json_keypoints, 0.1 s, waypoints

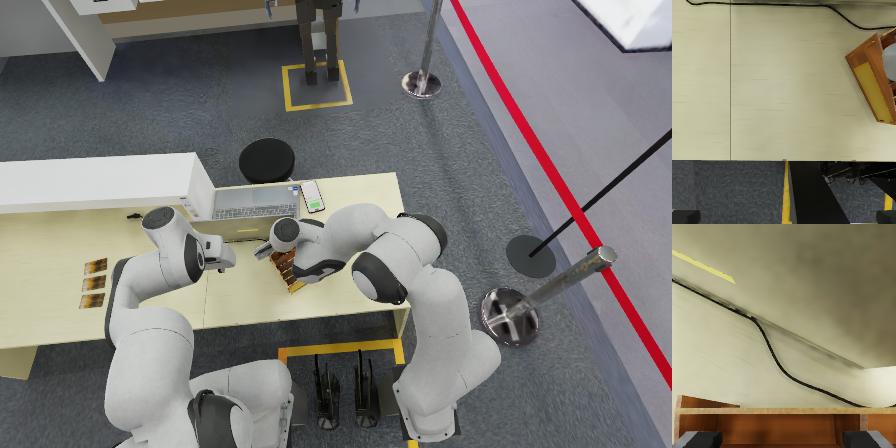R 485 172 149, 33 19 -92, 48 -88 -1, 53. L 325 363 331, -4 -2 -100, 2 -100 2, 78. Camera -84 9 1253, 49 -3 -87, -9 -100 -2
{"right": {"points": [445.1, 148.9, 260.1, 467.7, 204.0, 149.6, 502.7, 139.6, 149.0]}, "left": {"points": [329.0, 364.7, 451.2, 325.5, 313.8, 332.1, 323.7, 411.5, 330.4]}}

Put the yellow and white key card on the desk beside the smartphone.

{"right": {"points": [432.2, 143.2, 315.8, 462.6, 198.4, 208.0, 496.4, 137.7, 208.8]}, "left": {"points": [330.1, 365.2, 451.2, 326.6, 314.3, 332.1, 324.8, 412.0, 330.5]}}
